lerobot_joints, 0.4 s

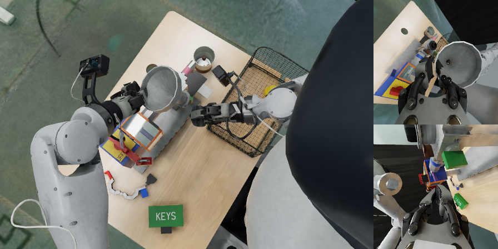R joints -102 -44 50 -124 23 8 -20, 312 -73 270, 79 50 -36, -30 -21 -93, 0. L joints 27 -63 -35 -86 -3 -4 -68, 430 -29 404, -5 -75 -66, -69 -45 56, 3. Camera 220 101 1107, 11 -17 -98, -84 -54 0
{"right_j1.pos": -102.4, "right_j2.pos": -44.1, "right_j3.pos": 49.9, "right_j4.pos": -123.9, "right_j5.pos": 22.5, "right_j6.pos": 7.6, "right_j7.pos": -20.2, "right_grip.pos": 0, "left_j1.pos": 26.7, "left_j2.pos": -62.7, "left_j3.pos": -34.5, "left_j4.pos": -86.2, "left_j5.pos": -3.4, "left_j6.pos": -4.4, "left_j7.pos": -68.0, "left_grip.pos": 3}

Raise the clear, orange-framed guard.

{"right_j1.pos": -99.2, "right_j2.pos": -56.4, "right_j3.pos": 43.3, "right_j4.pos": -114.4, "right_j5.pos": 15.8, "right_j6.pos": 5.4, "right_j7.pos": -23.9, "right_grip.pos": 0, "left_j1.pos": 30.6, "left_j2.pos": -59.5, "left_j3.pos": -36.9, "left_j4.pos": -86.2, "left_j5.pos": -9.3, "left_j6.pos": -2.9, "left_j7.pos": -68.4, "left_grip.pos": 0}
